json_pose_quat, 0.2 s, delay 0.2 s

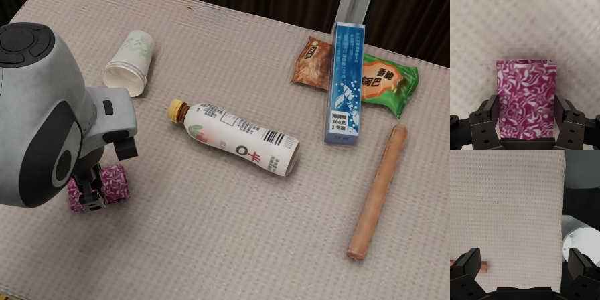R 325 -245 290, -2 -1 -100, -100 -2 2, 85. L 376 316 30, 1 -1 -100, -77 -64 0, 53. Camera 151 7 751, 43 18 -88, 40 -92 0
{"right": {"position": [0.325, -0.245, 0.290], "rotation": [0.009, 0.714, -0.700, -0.002], "gripper": 0.085}, "left": {"position": [0.376, 0.316, 0.030], "rotation": [0.003, 0.905, -0.425, 0.006], "gripper": 0.053}}

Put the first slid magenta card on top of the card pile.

{"left": {"position": [0.378, 0.315, 0.028], "rotation": [0.000, 0.905, -0.426, 0.003], "gripper": 0.040}}
